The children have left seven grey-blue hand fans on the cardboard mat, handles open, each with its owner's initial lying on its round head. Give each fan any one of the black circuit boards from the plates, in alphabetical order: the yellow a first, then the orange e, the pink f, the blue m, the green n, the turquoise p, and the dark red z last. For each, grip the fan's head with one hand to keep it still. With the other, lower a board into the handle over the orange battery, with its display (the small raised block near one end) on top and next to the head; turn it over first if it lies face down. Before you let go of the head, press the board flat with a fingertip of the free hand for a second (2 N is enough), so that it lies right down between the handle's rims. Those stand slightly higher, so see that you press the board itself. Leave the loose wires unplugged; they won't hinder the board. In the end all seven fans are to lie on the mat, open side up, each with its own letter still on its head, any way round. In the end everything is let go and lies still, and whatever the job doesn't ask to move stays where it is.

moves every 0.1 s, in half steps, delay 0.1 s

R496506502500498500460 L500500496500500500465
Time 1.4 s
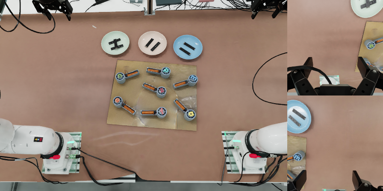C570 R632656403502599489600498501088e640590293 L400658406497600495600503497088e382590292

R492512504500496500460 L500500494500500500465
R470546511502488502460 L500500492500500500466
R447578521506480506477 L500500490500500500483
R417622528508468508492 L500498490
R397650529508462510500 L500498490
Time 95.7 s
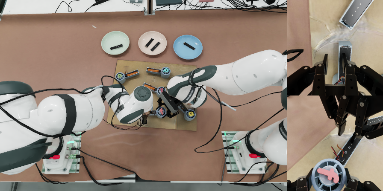C570 R520749315448578466444499583060e608601303 L499746312500600498501502600031e421600273

R506516500 L506514506
R506516500 L506514506
R506516500 L506514506
R506516500 L506512506
R506516500 L506512506
R506516500 L506514506
R506516500 L506514506
R506516500 L506512506
R506516500 L506512506
R506516500 L506512506
R506516500 L506512506
R506516500 L506512506
R506516500 L506512506
R506516500 L506504506
R506516500 L506494506
R506514500 L506478506
R506512500 L506460506
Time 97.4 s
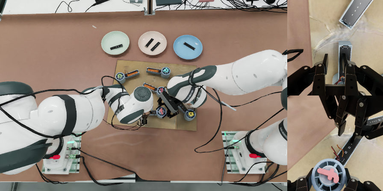C570 R520749315448578466444499583060e608601303 L499746312500600499501501600031e421600272

R506506500 L504452506
R506502500 L500446506
R506502500500500498529 L494450502500498504509
R506502500500500498529 L490456498498496504509
R506498500500500498529 L488464498498496504509
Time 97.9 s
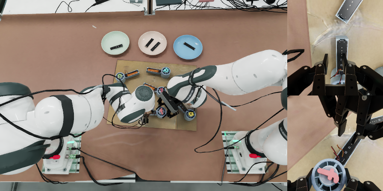C570 R521749315448579466444499583068e608601303 L501742313501600500502500600039e420599272

R506494500500500498521 L488470498
R506466502500500498508 L486472498e480488493
R508440506 L486474498e480488491
R524414517500504498500 L492476504498502502500
R539392527500506498500 L498482510500508500500
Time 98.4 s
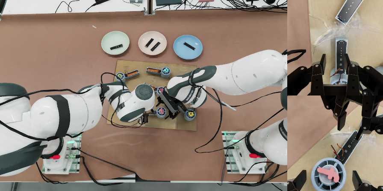C570 R520746318448579468446499584088e611599301 L500739313499600500501500600040e419598272

R579394550498516496500 L503490550502528498500
R614406571498526494500 L508496590506548496500
R646432592498538492500 L512500640510572494500
R661452602498544492500 L519506677514588494500
R665468604496546494500 L527514697518596494500
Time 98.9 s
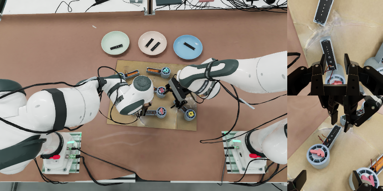C570 R539735337445581481465498594088e622593294 L500735332504600503537496593040e420599277

R659474604496548498500 L535522703522600495500
R649476602494550502500 L541528701524602497500
R641474602494550504500 L543532699526604499500
R624472591496546508500 L545532697526604501500
R608470581496542510500 L547532697526602503500
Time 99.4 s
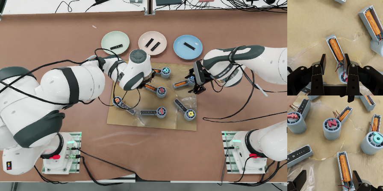C570 R567736361443582499496498600088e629591293 L503734368511599513586484548040e425606290

R580474558496532512500 L547532699528602505500
R559478542498524512500 L545532703530602507500
R531488521498514510500 L545534705532600509500
R514500506498508510500 L545536705532600509500e517610630
R500502496498502508500 L545536697532596509500e509618628
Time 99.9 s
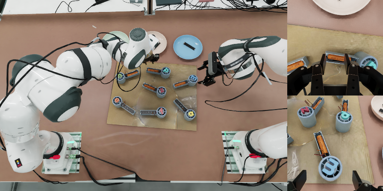C570 R578736370441581508511498599088e632591295 L507734404517596522598487483040e428618308

R496502492498500506500 L545536691530592509500
R494498494498500506500 L540546665526578509500
R494490498498500506500 L538556641522566509500
R494488500498500506500 L535572601516548506500
R494486500498500506500 L532584573512536502500
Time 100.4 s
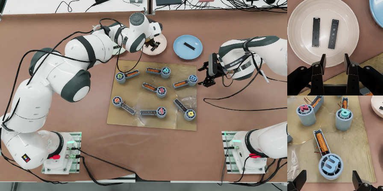C570 R578738369441581507511499599088e632591296 L511738431522593529581499442040e428633323

R494486500498500506500 L525578545506522500500
R494486500 L519568529502514498500
R496486502 L513546520502508498500
R498488500 L512532516502506496500
R500492500 L508524514
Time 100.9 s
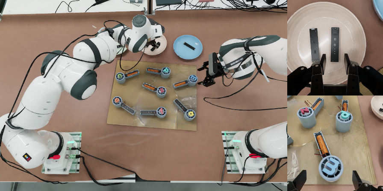C570 R577737369439579506511500599088e632591296 L513744434522593529577501437040e430642327

R502492498 L506524512
R502494496 L504526512
R502496496 L504528510
R502498494 L504526512
R502500494 L504520510
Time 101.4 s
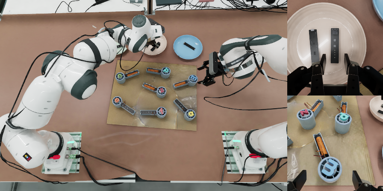C570 R577736370439579507511500599088e632591296 L513746434523593529576501436040e430643328

R502502492 L506510508
R502502492 L506502502
R502502492 L504496498
R502502492 L502494496
R502500494 L500496496
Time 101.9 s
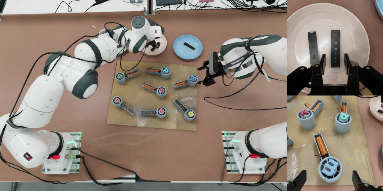C570 R577736369439579506511500599088e632591296 L514748436525592529576500435040e429646329

L498498496
L496498496
L496498496
L496498496
L496498496
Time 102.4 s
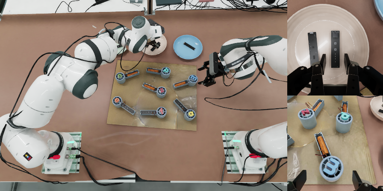C570 R577736369439579506511500599088e632591296 L514748436525592529576500435040e429646329

L496498496
R496510502 L496506494
R492516502 L494516492498500502500
R480542503 L494532492
R468566505 L492550490
R462582509 L494550492
R460590517 L496542496
R467578525 L500528500
R475562527 L502514502
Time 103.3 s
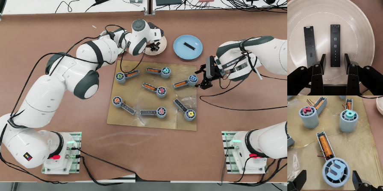C570 R573745367438578504509502600088e629594302 L512754434523593528576500435040e430648330

R483544528504502496500 L504508502
R487530526506502498500 L504506504
R489522522506502498500 L504506502
R491520520506502498500 L504506502
R491520520506504498500 L504506502500500500460
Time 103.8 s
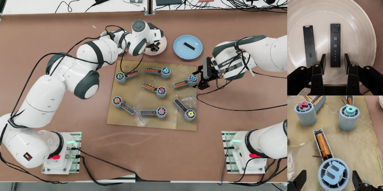C570 R572747368438578504509502600088e627596307 L512754434524593528576500435040e430648330

R492520518506504498500 L502506502500500500460
R494520516 L502504502500500500461
R494518510 L502502504500500500477
R498512506 L502502504500500500481
R498504504 L502502504500500500481
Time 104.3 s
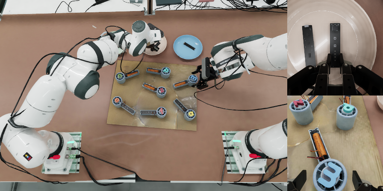C570 R571749370439579506510500599088e626597309 L513755434524593528576500435019e430648330

R500498502 L502502502500500500481
R502494500
R502494498
R502494498
R502494498
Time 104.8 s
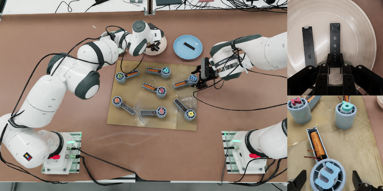C570 R571750370439579507511500599088e625598310 L513755435524593528576500435019e430649330

R502494498
R502494498 L498500500
R502494498 L498486498
R502494498 L498470498
R502494498500500500460 L504434482498502502490
R502494496500500500460 L511400464498506502490
R502496496500500500460 L528376417496516502490
R502498494498500500460 L537366373496524504490
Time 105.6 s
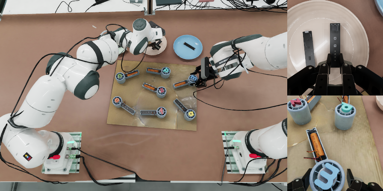C570 R571749371439579507511499599060e625598310 L517746434526592529574500433019e430644327

R502502494498500500460 L545386329494530506490
R502502494498500500460 L545408299494534506490
R502508494498500500460 L542440289494536506490
R502514494 L536464289496538506490
R502514496 L533480297500538506490
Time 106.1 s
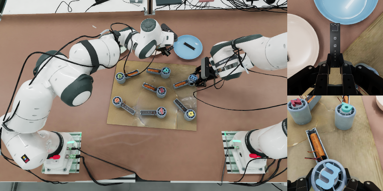C570 R571749370439579507511499599060e625597309 L534731400530593519557498418019e431627316

R502514496 L535486305502540504490
R502514496 L535490319504538502490
R502514496 L534492331504536500490
R502514496 L526508361506530500490
R502514496 L519526384506524500490
